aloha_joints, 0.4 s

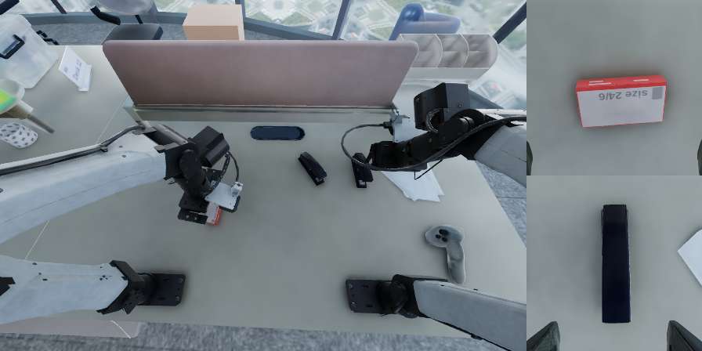R joints -1 84 62 -48 0 0, 325 -315 125, 34 -1 -94, -2 -100 0, 63. L joints -34 93 62 -62 1 66, 216 164 70, -6 2 -100, -98 16 6, 98. Camera 61 -2 554, 45 2 -89, 3 -100 -1
[-0.588, 1.626, 1.074, -1.076, 0.015, 1.150, 1.00, -0.016, 1.468, 1.082, -0.836, 0.002, 0.004, 0.64]

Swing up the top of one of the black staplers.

[-0.597, 1.692, 0.968, -0.912, 0.020, 1.104, 1.00, -0.024, 1.478, 0.907, -0.652, -0.001, -0.004, 0.65]
